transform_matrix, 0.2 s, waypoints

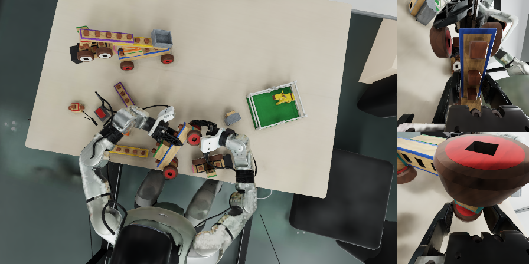R 332 -21 108, 9 92 -38, 85 13 51, 51. L 281 13 133, -22 -93 -30, -50 -16 85, 31. Camera 268 -50 935, 7 1 -100, 25 -97 0
right matrix: -0.521 0.849 0.089 0.332 0.367 0.129 0.921 -0.021 0.771 0.512 -0.379 0.108; gripper: 0.051
left matrix: 0.836 -0.504 -0.216 0.281 -0.334 -0.156 -0.930 0.013 0.435 0.849 -0.299 0.133; gripper: 0.031

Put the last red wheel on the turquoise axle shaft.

right matrix: -0.512 0.853 0.097 0.334 0.361 0.111 0.926 -0.023 0.779 0.509 -0.365 0.112; gripper: 0.011
left matrix: 0.837 -0.498 -0.227 0.279 -0.342 -0.153 -0.927 0.012 0.427 0.854 -0.298 0.134; gripper: 0.000
